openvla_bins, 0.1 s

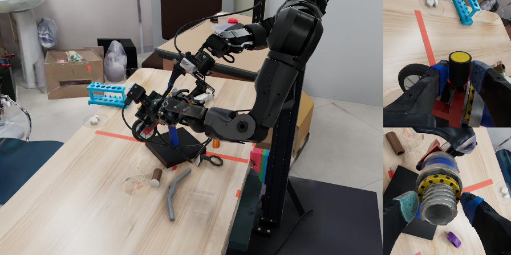R -49 -94 1199, -64 77 1, -74 -62 24, 45. L -140 -54 1178, -47 -7 88, 54 -81 22, 22. Camera 776, 0 -84 -55

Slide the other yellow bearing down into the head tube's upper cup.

126 130 128 128 128 128 0 128 128 128 128 128 128 0
